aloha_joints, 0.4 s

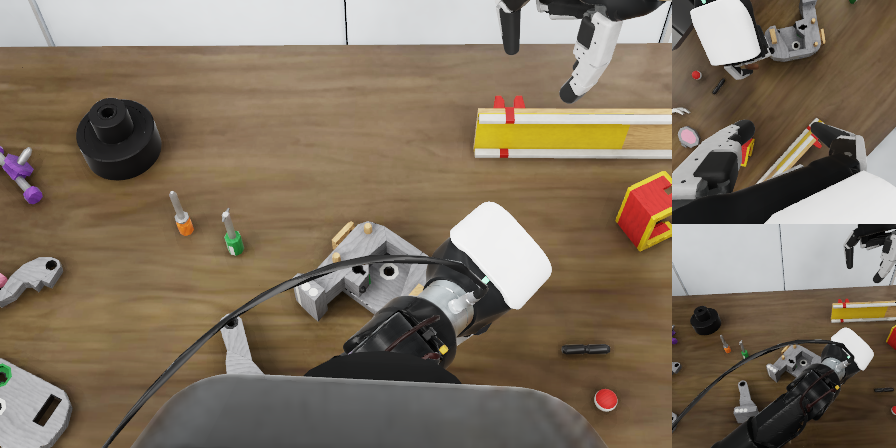R joints -73 -45 47 13 -5 0 51, 527 -149 260, -18 23 -96, 78 62 0, 57, tips -5 101 187, -5 177 181, -14 122 115, -33 124 111, -52 127 109. L joints -23 -8 -43 -12 89 4 -61, 391 -104 54, 16 3 -99, 64 -76 8, 58, tips 9 102 184, 8 179 179, 17 123 114, 36 124 110, 55 127 108. Camera -5 -6 864, 52 5 -85, 0 -100 -6
[-0.410, -0.144, -0.748, -0.206, 1.560, 0.078, -1.071, 0.55, 0.009, 0.102, 0.184, 0.008, 0.179, 0.179, 0.017, 0.123, 0.114, 0.036, 0.124, 0.110, 0.055, 0.127, 0.108, -1.270, -0.780, 0.829, 0.218, -0.087, 0.009, 0.891, 0.54, -0.005, 0.101, 0.187, -0.005, 0.177, 0.181, -0.014, 0.122, 0.115, -0.033, 0.124, 0.111, -0.052, 0.127, 0.109]

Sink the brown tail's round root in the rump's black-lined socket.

[-0.369, -0.086, -0.594, -0.240, 1.303, 0.152, -1.023, 0.40, 0.009, 0.102, 0.184, 0.008, 0.179, 0.179, 0.017, 0.123, 0.114, 0.036, 0.124, 0.110, 0.055, 0.127, 0.108, -1.270, -0.780, 0.829, 0.218, -0.087, 0.009, 0.891, 0.59, -0.005, 0.102, 0.187, -0.005, 0.177, 0.181, -0.014, 0.122, 0.115, -0.033, 0.124, 0.111, -0.052, 0.127, 0.109]
